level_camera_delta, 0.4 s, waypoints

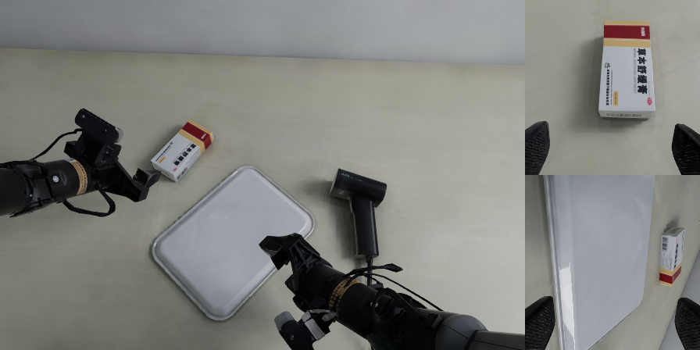R 30 612 193, -57 61 55, -45 -79 42, 86. L -231 614 378, 37 70 61, 84 4 -55, 90. Camera 704, 0 87 50, 100 0 0

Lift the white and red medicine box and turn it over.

R506478496498501499501 L509508500498503498499
